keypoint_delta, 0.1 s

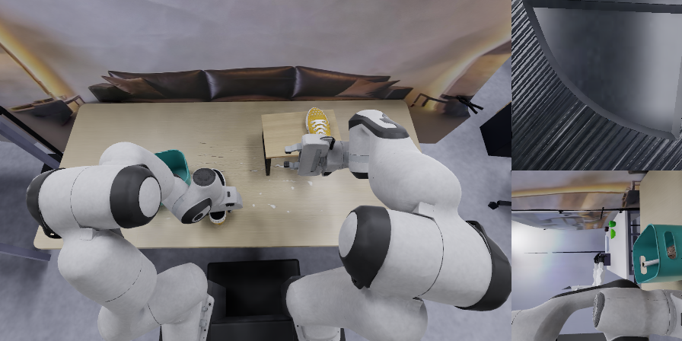R 92 737 401, -100 4 -3, 4 100 -1, 77. L -157 1030 323, 2 100 -7, 99 -1 12, 78. Camera 1065, -1 90 44, 100 1 0

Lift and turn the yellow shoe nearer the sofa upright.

R497500495504486496496495497 L500500500503501500494500499
